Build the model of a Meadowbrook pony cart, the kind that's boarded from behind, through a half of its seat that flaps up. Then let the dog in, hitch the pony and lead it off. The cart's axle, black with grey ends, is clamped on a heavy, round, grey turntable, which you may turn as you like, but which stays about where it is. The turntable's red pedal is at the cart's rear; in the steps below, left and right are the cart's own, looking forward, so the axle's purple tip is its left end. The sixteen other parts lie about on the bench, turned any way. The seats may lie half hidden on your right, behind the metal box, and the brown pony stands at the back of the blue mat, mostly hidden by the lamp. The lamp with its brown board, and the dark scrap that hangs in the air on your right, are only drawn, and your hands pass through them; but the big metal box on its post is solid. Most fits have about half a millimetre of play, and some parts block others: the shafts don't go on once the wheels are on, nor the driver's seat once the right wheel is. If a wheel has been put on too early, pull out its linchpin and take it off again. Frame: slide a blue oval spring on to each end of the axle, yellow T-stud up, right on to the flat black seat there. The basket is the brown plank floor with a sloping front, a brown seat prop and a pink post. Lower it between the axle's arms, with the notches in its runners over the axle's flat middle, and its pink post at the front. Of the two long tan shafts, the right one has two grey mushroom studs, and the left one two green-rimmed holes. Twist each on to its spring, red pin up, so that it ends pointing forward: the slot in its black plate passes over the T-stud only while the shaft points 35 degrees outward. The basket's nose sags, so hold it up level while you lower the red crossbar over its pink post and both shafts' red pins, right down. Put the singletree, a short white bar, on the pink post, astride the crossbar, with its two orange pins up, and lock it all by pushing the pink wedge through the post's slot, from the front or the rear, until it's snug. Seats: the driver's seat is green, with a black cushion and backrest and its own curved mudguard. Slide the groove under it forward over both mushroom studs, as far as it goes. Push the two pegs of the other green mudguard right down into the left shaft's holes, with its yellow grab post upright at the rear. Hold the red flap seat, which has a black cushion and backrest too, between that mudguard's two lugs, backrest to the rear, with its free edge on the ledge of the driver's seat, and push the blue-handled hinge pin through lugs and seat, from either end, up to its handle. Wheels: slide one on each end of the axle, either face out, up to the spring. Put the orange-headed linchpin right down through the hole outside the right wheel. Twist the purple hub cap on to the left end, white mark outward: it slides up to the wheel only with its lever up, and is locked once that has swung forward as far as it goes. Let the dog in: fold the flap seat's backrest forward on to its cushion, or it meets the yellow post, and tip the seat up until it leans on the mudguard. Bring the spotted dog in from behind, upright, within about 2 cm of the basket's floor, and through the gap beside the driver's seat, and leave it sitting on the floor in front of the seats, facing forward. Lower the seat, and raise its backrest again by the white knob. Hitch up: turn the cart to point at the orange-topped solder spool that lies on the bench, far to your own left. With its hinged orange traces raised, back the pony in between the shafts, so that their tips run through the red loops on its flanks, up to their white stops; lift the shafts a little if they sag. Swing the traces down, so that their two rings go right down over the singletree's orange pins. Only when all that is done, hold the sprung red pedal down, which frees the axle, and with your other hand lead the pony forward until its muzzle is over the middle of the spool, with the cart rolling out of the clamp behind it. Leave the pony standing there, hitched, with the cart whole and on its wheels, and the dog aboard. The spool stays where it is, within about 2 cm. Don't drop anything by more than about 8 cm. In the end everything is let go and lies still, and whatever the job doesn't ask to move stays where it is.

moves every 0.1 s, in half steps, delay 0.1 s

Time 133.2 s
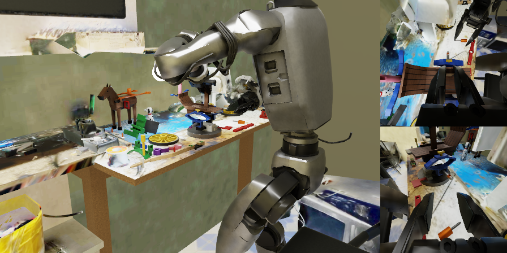C517 R536563500416530454452501588037e597514514 L515546485534570563587502451012e492514415

L500510500
L498510500
L498508500
L500504500
